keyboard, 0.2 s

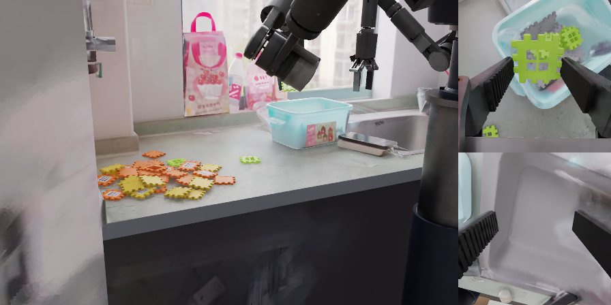R 460 272 1648, -2 100 -4, 70 4 71, 75. L 184 221 1438, 13 90 42, 99 -11 -8, 53. Camera 409, 0 29 96, 100 0 0

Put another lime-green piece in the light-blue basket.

L> d26 f59 w40 i3 q2 j3 x15
